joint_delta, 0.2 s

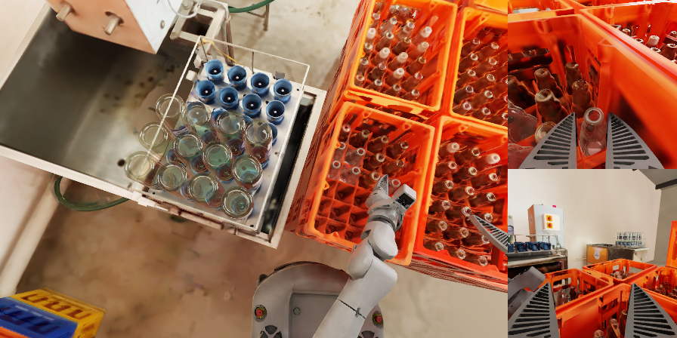R joints -66 -22 22 -88 23 7 56, 553 -304 946, 82 57 -7, 57 -82 0, 119. L joints 30 -6 34 -65 -3 35 -5, 635 -157 746, 61 -46 -64, -61 -79 0, 49. Base. Camera 442 270 1639, 24 2 -97, 5 -100 -1

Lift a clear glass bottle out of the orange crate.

L497498500508499496500502 B500500500
